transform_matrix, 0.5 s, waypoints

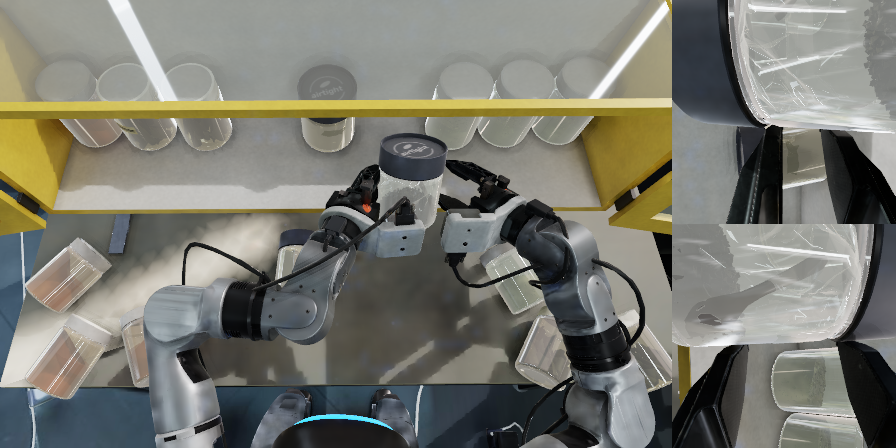R 400 -123 278, 69 63 -35, 47 -3 88, 48. L 396 -23 285, 89 -33 -32, -34 0 -94, 19. Camera 90 7 805, 41 3 -91, 6 -100 0
right matrix: -0.544 0.472 0.694 0.400 0.776 -0.033 0.630 -0.123 0.320 0.881 -0.349 0.278; gripper: 0.048
left matrix: -0.311 -0.343 0.886 0.396 -0.944 0.005 -0.330 -0.023 0.109 -0.939 -0.325 0.285; gripper: 0.019

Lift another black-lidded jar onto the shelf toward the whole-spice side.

right matrix: -0.719 0.057 0.693 0.437 0.693 -0.008 0.721 -0.092 0.047 0.998 -0.034 0.297
left matrix: -0.306 0.091 0.948 0.429 -0.949 0.045 -0.311 -0.018 -0.070 -0.995 0.072 0.299; gripper: 0.018
